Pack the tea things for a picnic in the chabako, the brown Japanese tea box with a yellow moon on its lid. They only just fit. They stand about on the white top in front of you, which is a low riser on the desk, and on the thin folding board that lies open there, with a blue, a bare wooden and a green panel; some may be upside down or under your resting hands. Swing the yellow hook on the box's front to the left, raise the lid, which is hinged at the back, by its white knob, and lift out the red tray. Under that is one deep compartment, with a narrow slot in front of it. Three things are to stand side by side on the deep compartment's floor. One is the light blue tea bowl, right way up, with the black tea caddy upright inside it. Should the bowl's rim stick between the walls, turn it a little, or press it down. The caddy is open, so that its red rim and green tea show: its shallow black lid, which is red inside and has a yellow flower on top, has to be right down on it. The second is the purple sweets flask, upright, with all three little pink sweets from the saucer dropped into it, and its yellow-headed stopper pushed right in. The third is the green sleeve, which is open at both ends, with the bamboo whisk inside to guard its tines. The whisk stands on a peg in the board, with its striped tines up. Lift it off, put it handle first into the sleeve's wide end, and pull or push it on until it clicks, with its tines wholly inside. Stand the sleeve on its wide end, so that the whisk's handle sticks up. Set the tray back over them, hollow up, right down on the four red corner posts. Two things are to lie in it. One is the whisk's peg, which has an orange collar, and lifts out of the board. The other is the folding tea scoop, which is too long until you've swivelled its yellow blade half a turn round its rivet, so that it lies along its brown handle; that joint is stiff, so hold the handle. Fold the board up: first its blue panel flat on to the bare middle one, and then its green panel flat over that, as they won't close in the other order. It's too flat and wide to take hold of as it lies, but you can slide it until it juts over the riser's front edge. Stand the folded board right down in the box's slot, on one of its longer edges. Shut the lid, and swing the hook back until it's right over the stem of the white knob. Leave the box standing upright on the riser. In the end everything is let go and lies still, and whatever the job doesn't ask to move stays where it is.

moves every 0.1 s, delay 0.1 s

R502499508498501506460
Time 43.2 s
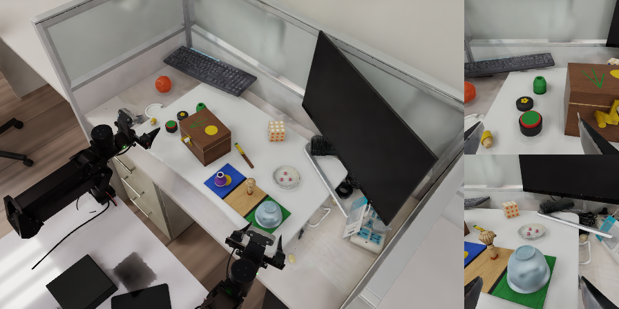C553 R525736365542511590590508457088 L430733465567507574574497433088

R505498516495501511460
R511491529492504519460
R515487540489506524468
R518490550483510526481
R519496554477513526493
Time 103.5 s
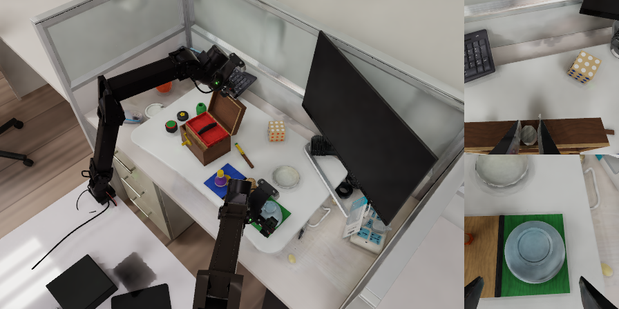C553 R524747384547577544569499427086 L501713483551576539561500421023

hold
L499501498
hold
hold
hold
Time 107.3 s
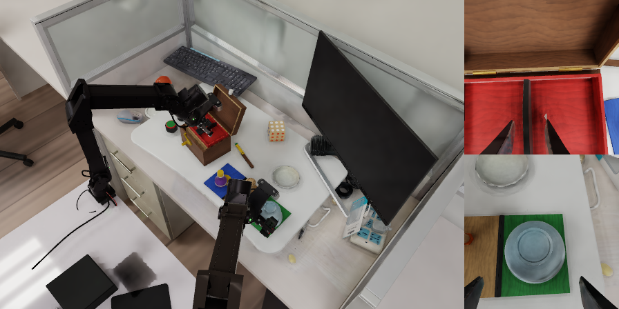C553 R524747384547577544569499427086 L478741465540587530561500421029

L501502501500500500470
L501502501500500500485
hold
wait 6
L499493500
L499486500
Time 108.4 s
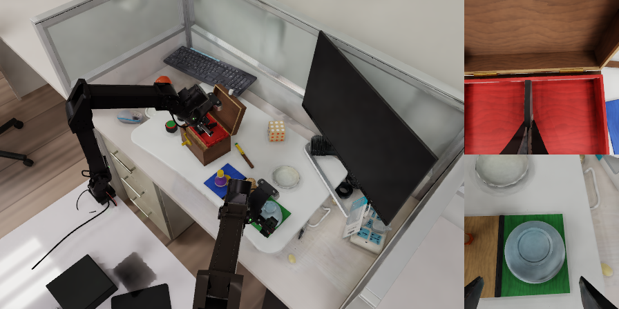C553 R524747384547577544569499427086 L479741465540586530561500421005

L489476495
L479468490500499500496
L459466482500497500496
L444467478500496500496
L431476481500493501496
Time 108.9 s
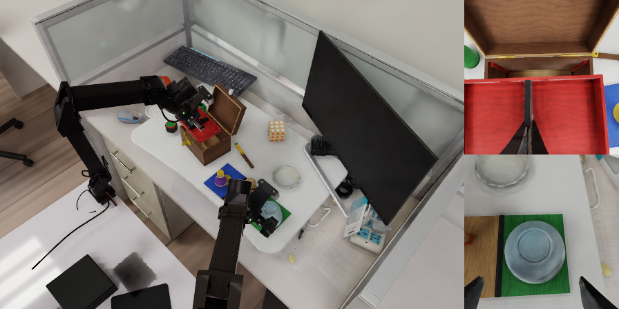C553 R524747384547577544569499427086 L469730462540586531563499422005

L428483485499492502496
L425493493499490502496
L424499498500489502496
L441523506500490501496
L458543512499493501496
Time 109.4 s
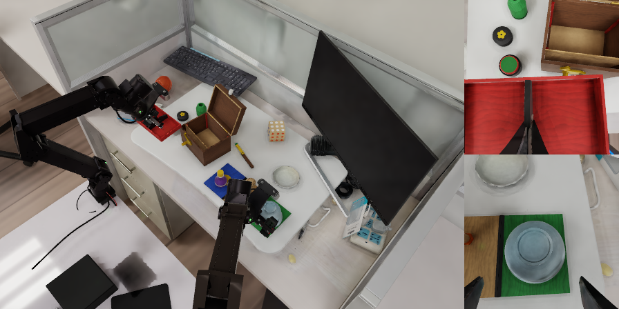C553 R524747384547577544569499427086 L435726458534586538575499434005

L484555517500496500496
L502555519502498499496
L508544517502499497496
L507533514503499497496
L506524508503501497496
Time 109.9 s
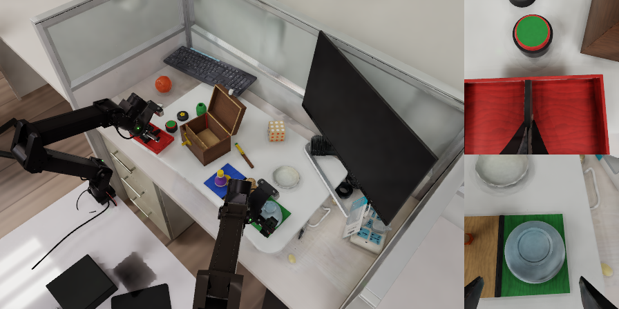C553 R524747384547577544569499427086 L428752465529588538580500440005

L504522504
L503514502
L503507502
L502501501
hold
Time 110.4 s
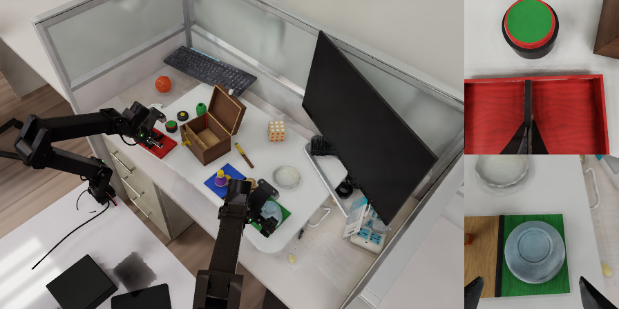C553 R524747384547577544569499427086 L429761467531586540580500440005

L500500499500500500520
L500500499499500500520
L500500499499500500514
hold
hold
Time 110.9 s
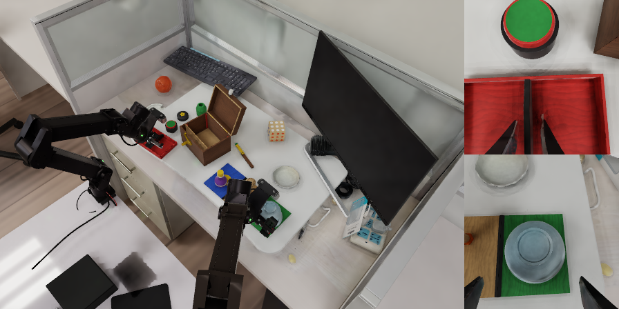C553 R524747384547577544569499427086 L429761466531586540580499440023

hold
hold
hold
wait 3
R504506504 L500491500
R508512507 L500483500
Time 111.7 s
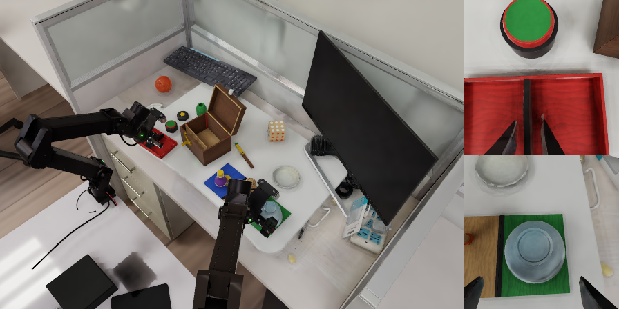C553 R524747384547577544569499427086 L429761466531586540580499440023

R508515508 L499484500
R507513508 L498490498
R506510507 L498493498
R504508506 L499494499
R503507505 L500495499
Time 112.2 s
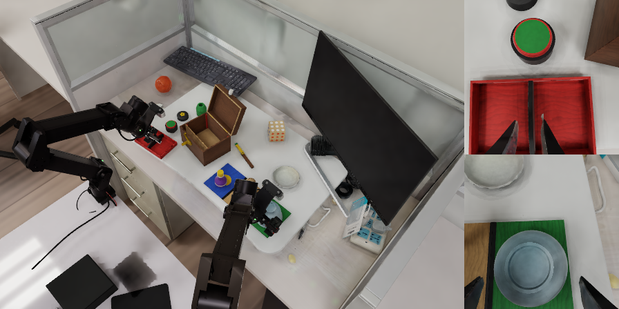C553 R528752387548577543568499427086 L429754466531586540580499440023

R502505503 L500498499
R502505503 L500499500
R502506503
R501506503
R501505503
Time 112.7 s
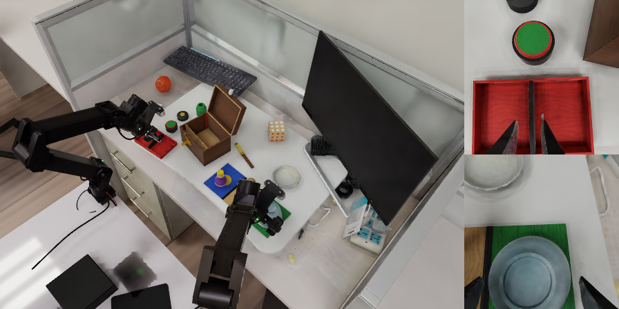C553 R530755389548577543568499427086 L429753466531586540580499440023

R501504503
R501503501
hold
R499501500500500501477
R499501500500500501477
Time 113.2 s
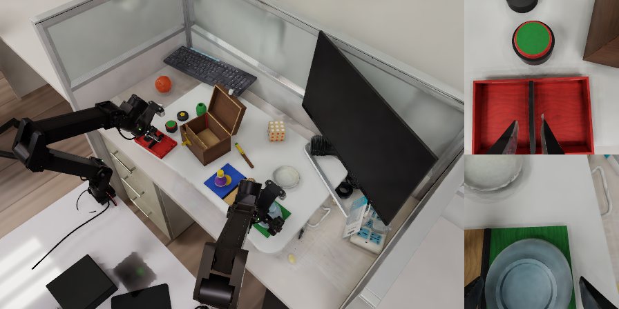C553 R530756389548577543568499427081 L429753466531586540580499440023

R499502500500500501487
R499502500500500500490
R499501500500500500490
R499501500500500500490
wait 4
R499492500 L505496496502506499493
R499483500501500501490 L510492492504511497493
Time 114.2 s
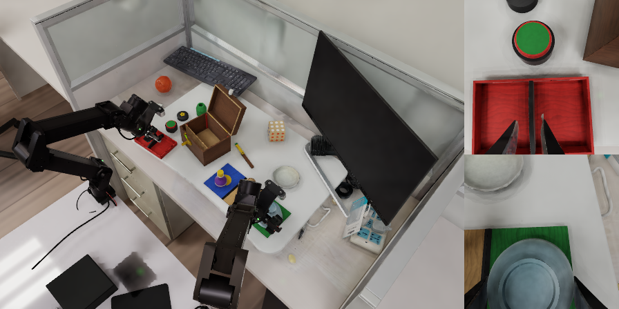C553 R530756389548577543568499427074 L429753466531586540579499439022

R493468504510500504490 L518485484508520495500
R489457509520501507490 L525482478510527493500
R483455513529501510490 L530478476513531491500
R480457516533501513490 L532476475515533491500
R477458518535498516490 L533475474517533490500
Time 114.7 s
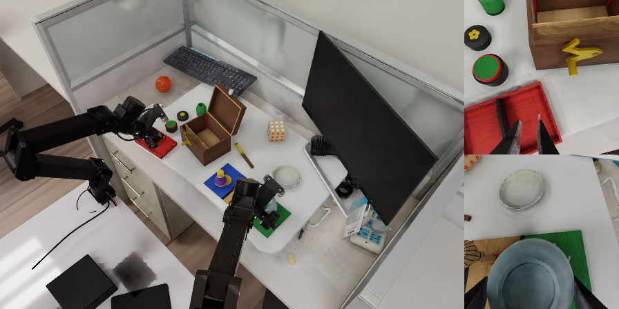C553 R524742391539569561567524430074 L439745458554576536553503415017

R476456519536496517490 L533474474519533489500
R474456519533492520490 L532474474520532489500
R472457520530490523490 L532474474520531488500
R470461520525486526490 L532474474521530487500
R470465519521484528490 L532473474522530486500
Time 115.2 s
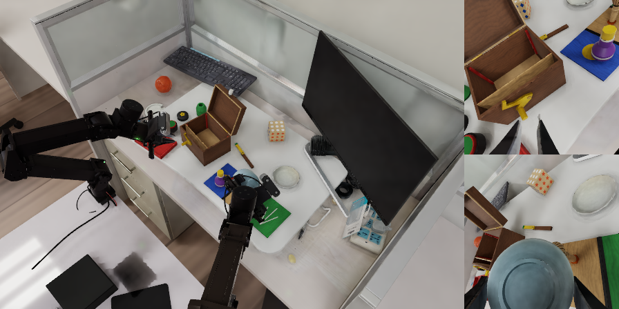C553 R511728399512542590555573459074 L454733445580556520507525403017

R468469518515482528490 L532472474523529485500
R469471516511481527490 L531471473524529484500
R476474512508484521490 L531471473524528482500
R483477509507488515490 L530471473525527481500
R492482505505494507490 L530471472525526480500
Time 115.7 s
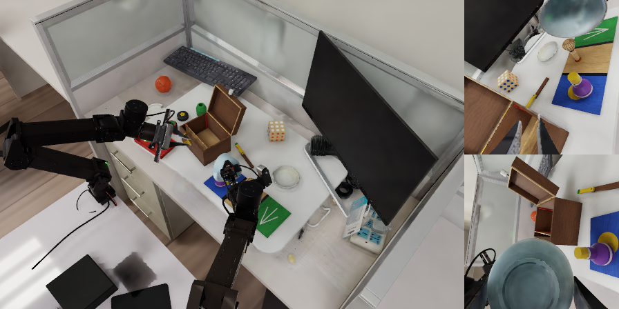C553 R498720406474525593526595481073 L469722433594534495475558423017

R498486503504497502490 L529470472525525479500
R501487502504499499490 L527469473524523477500
R501489502504500498490 L525469474523521477500
R502489501504500498490 L518475480518516481500
R502489501504500498490 L512480486513511485500
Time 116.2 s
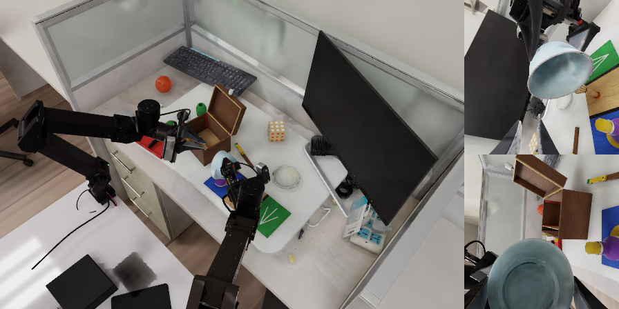C553 R497718407470523593521596483073 L482711422594512468474587459017

R501491501504500498490 L506488492507506492500
R500494501 L502493496503503496500
R500497500 L500496498
L500497499
L500497499
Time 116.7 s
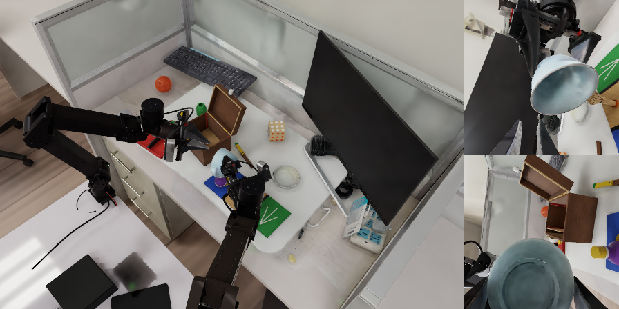C553 R497716407471521593523596486073 L484708419592507462479592467017

L500497499
L500498499
hold
hold
hold
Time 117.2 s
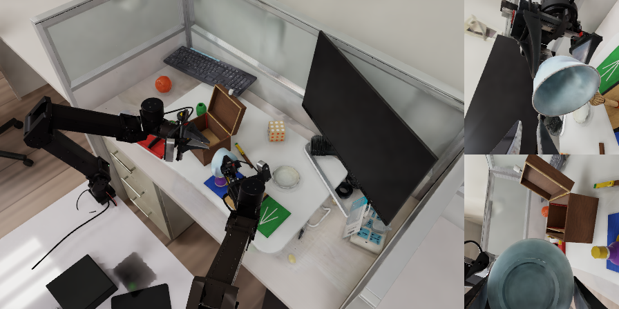C553 R497716407470520593523596486073 L484707419592506462480593468017

hold
L507500496
L514500493500499500500
L517500494
L515499496
L512499497500498500500
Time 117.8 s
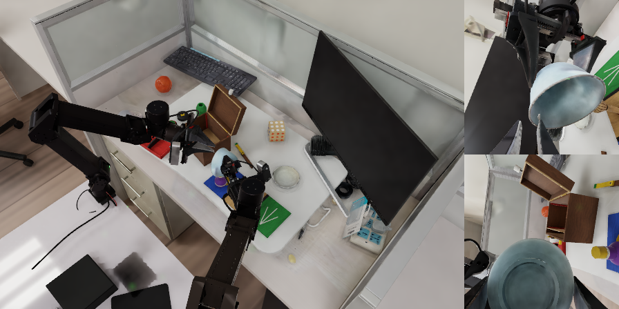C553 R497716407471520593523596486073 L489708416592507461480593468017

L510499498
L509499499
L505499500
L505499499500498500500
L506499498
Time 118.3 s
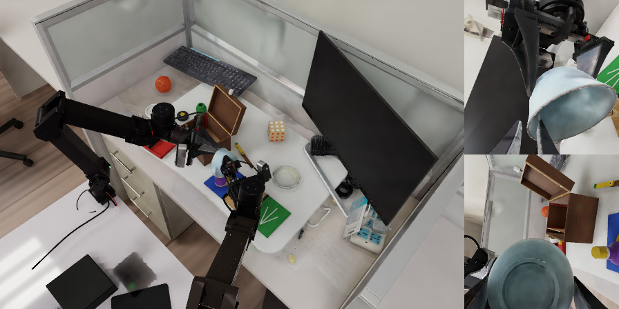C553 R497716407471520593523596486073 L493708414592507462480593468017

L505499499
L505499500
L505498500
L503499501
L501499501
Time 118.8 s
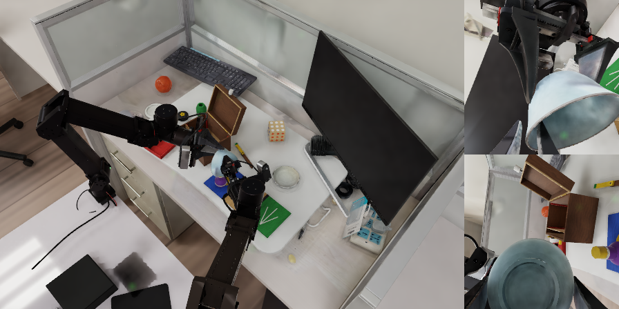C553 R497716407471520593523596486073 L495708413592507463480593468017

L501499501500499500483
L501499502500499501483
L501498502500499500495
hold
hold
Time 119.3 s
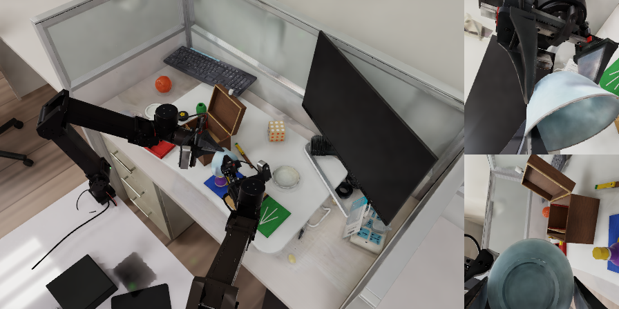C553 R497715407471520594523596487073 L495708413592508463479593469004

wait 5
R500501500499500500514
R500501500499500500514
R500501500499500501510
hold
hold
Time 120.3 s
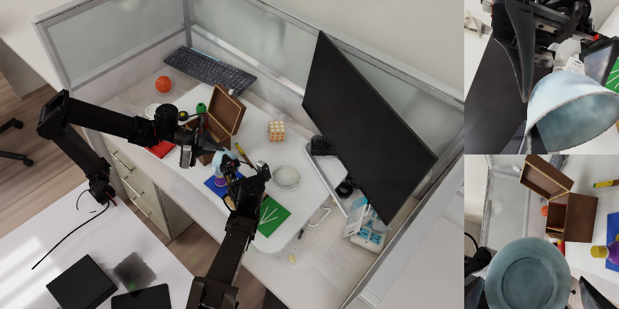C553 R497716407470521593523596486086 L496708414593508464479592468004

hold
hold
R503498493
R506496484
R509498473500500496500
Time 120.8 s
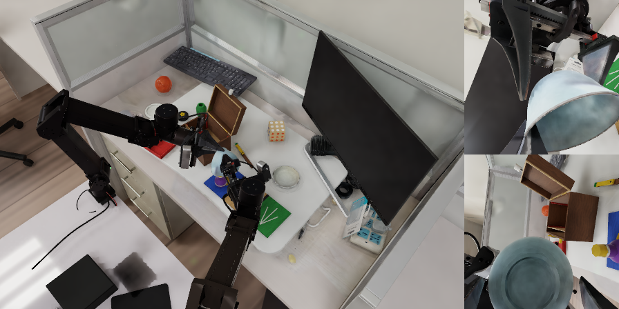C553 R497715405470520593522597486086 L496708414593508463479592468004

R512503467498501493500
R513516482495502481468 L498501506505497503497
R512528500493503471468 L497501512509494506497
R514533509491503465481 L495504522518489512497
R516530510491503463500 L494509529524486517497
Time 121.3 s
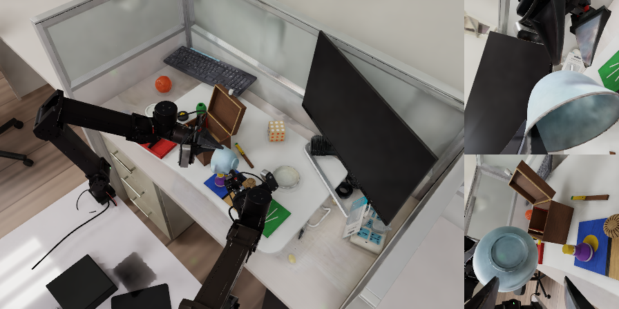C553 R503720398479531593545587481057 L495706416594514468478594475004

R516528510490501463500 L492512532528488522497
R515528510489499463500 L491515532529491525497
R515526509487497464500 L490517531530496527497
R515526508486495464500 L489520530529499528497
R514525507485494465500 L487522529528503529497
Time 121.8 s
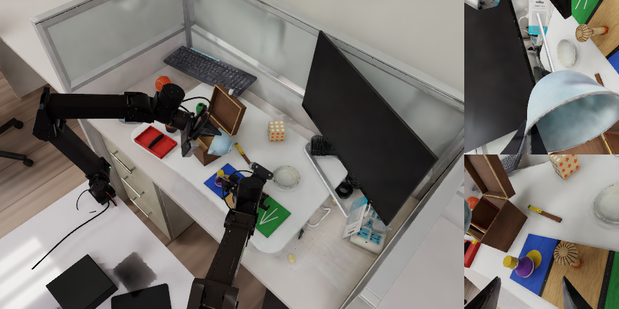C553 R509732403501553585584545471056 L493707430586550495450586511004

R514524506485493466500 L486521529527504530497
R511518504488494474500 L485523530526506530497
R509513503490495480500 L485525530526508531497
R505507501495498489500 L484527530524510532497
R503503499498500495500 L483528530523511532497
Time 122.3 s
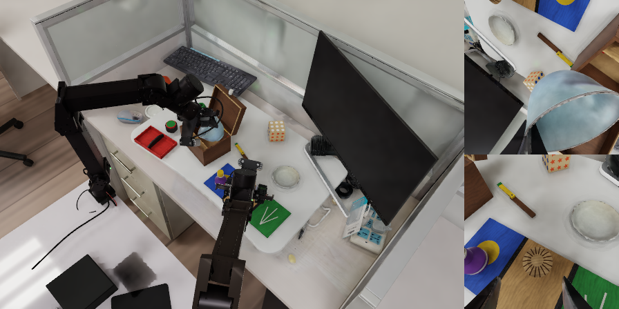C553 R513741406517564575597503476056 L489714444558579517424546546004

R502501499 L482528530519514533497
R501501499 L483528530517516534497
R501501499 L482527529513517534497
R501501499 L481526527511518534497
R501501499 L482520520507514528497
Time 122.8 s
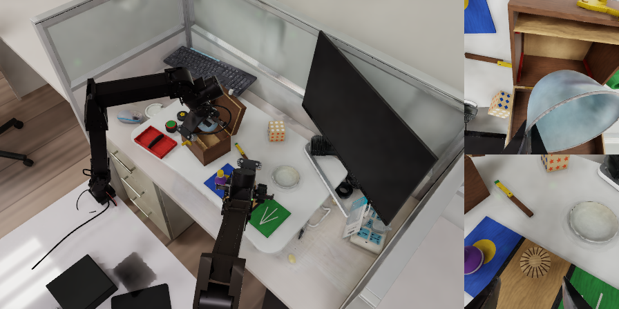C553 R514741406518564574597500476056 L486725458524592530428496569004

L484515514505511523497
L487508507503506514497
L488505503502503509497
L490502501501501506497
L490502501501500505497
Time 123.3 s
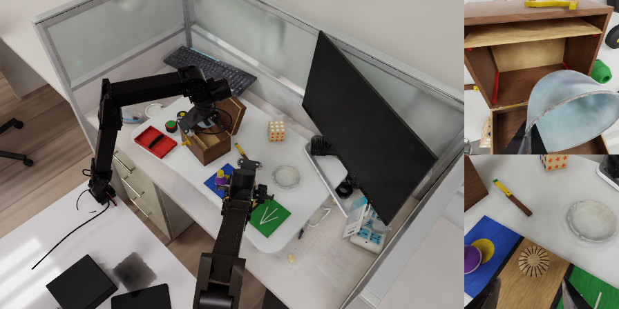C553 R514742406519564574597500476056 L483729463509594533439479576004

L490503501501500505497
L491503501501500505497
L493502501501500504497
L495501501
L498501500
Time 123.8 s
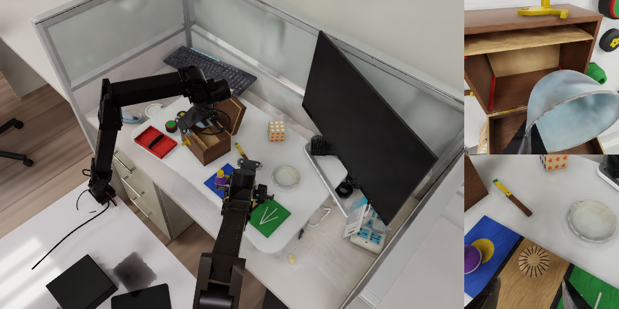C553 R514742406519564574597500476056 L481730463506594534440477576004

hold
hold
hold
L499509500499501501497
L499518499497501501497
L501524499
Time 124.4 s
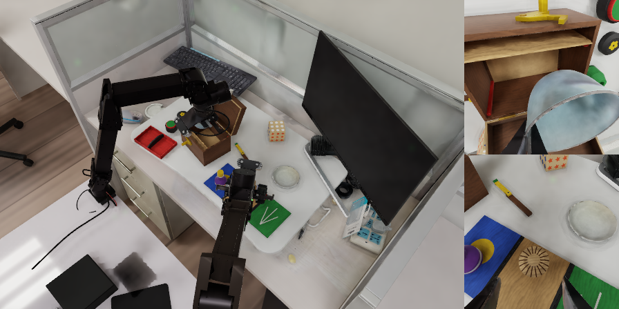C553 R514742406519564574597500476056 L480733463504594533441475577004

L504525499
L505521499500501497497
L505515500500501496497
L504511500500500497497
L504509500
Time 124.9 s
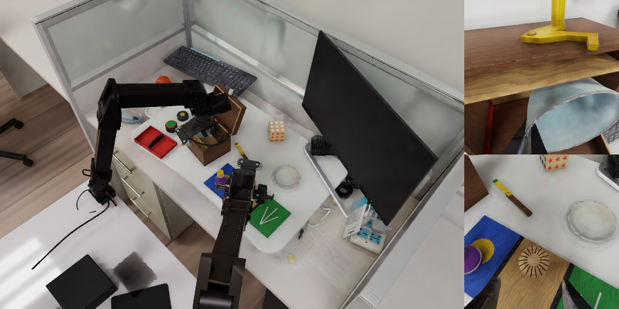C553 R514742406519564574597500476055 L480744462503595532442476578004

L504509499
L503510499
L502511499
L502510499
L501507499
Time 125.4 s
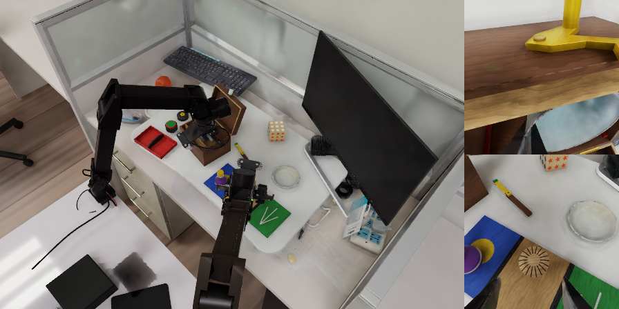C553 R514742406519564574597500476055 L481749463505594532442476578004

L501507499
L501508499
L501508499
L502508499
L502505499
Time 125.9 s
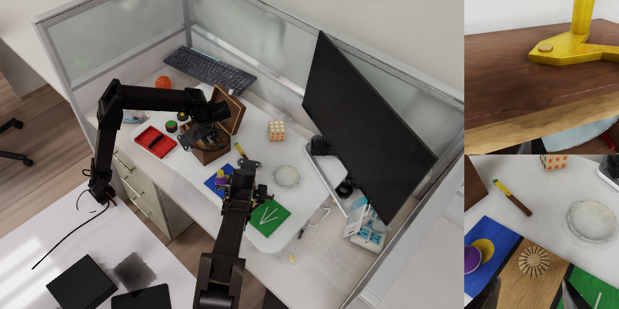C553 R514742406519564574597500476055 L481752463505594533442476578004

L502502498
L502502498499500499514
L501502499499500499509
L501502499499500499505
L502501498
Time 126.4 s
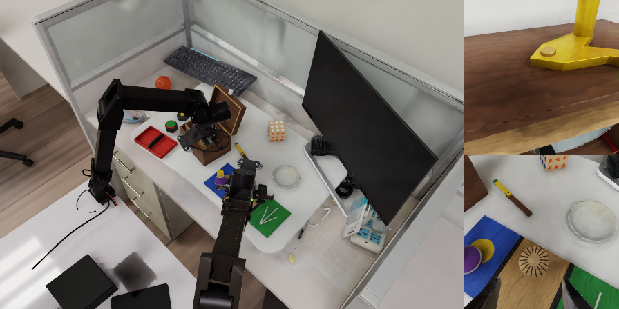C553 R514742406519564574597500476055 L481753463505594533442476578013

L501501498
L501501499
hold
hold
hold
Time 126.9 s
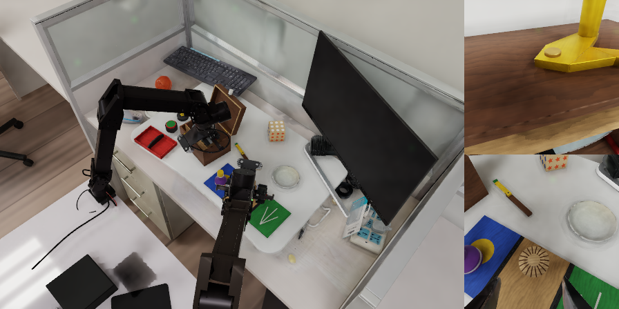C553 R514742406519564574597500476055 L481753462505595532442477578013

hold
L499491497
L499483495
L498470496
L497462496500499499500
L490467506498489490540
L484475515496480482540
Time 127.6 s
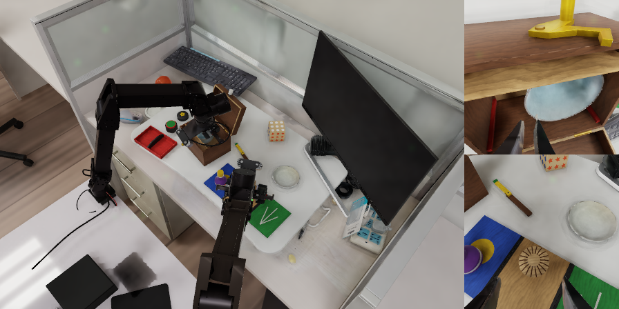C553 R514742406519564574597500476055 L481742462508595532439479576020

L484481522495475475540
L487483523496473472525
L488483523496474470512
L488482525496474470500
L487484527494474471500
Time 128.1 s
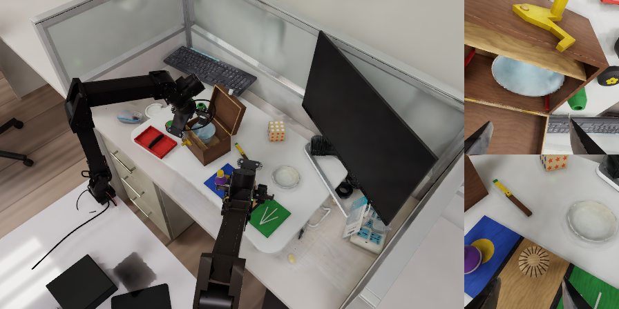C553 R514742406519564574597500476055 L471734472531589534412513546071

L487487528492473472500
L484496529486472477500
L483501529481472482500
L483512526475474491500
L484519522471476497500
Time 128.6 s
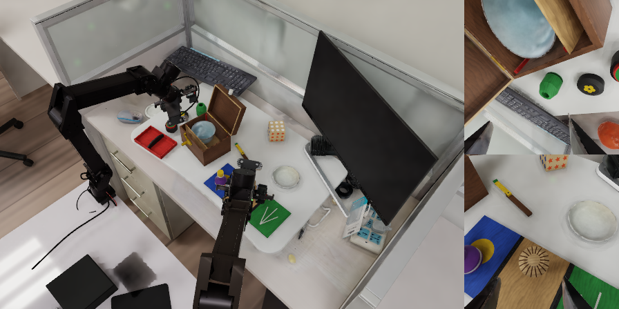C553 R514742406519564574597500476055 L462732486543583535412547498071

L484525518468477501500
L484525515468477503500
L484525513468476503500
L484524512468475503500
L485523512469475502500
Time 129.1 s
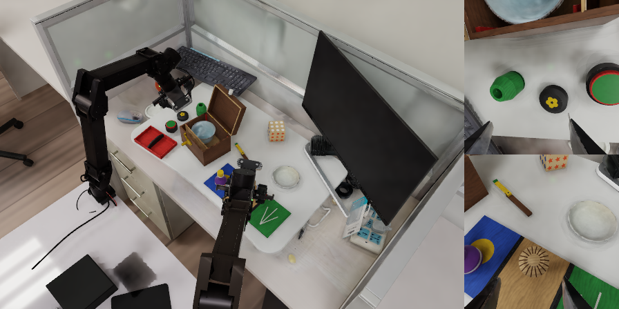C553 R514742406519564574597500476055 L454743497532595507423530444071

L485522511470475502500
L489516507476481502500
L493511503481485501500
L498504498489492500500
L501500496495497499500
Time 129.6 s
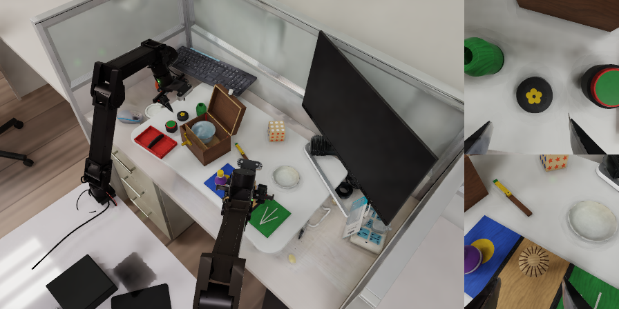C553 R514742406519564574597500476055 L448752503530594482444502417071

L502498497
L502498498
L502498498
L502499497
L501499498
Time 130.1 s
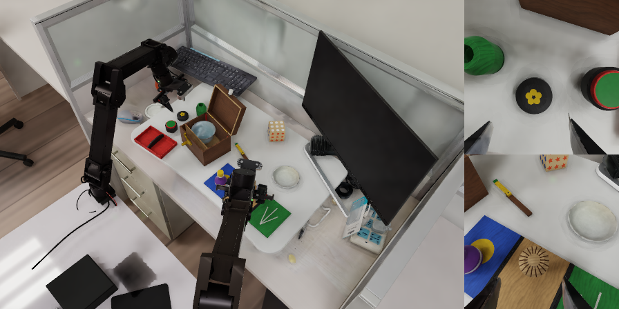C553 R514742406519564574597500476055 L448752503530593481446501416071

hold
hold
hold
hold
L503508498
L505515496
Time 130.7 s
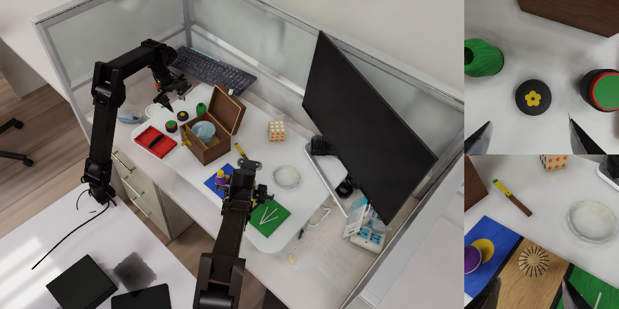C553 R514742406519564574597500476055 L448752502531593480446500416071

L507517497500499501500
L507514499
L505513500
L503512500
L502511501
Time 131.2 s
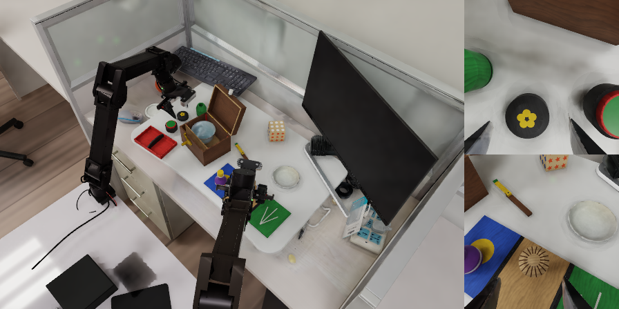C553 R514742406519564574597500476055 L451758500530593479446498416071

L502508501
L502508501
L502508500
L501508500
L501507500
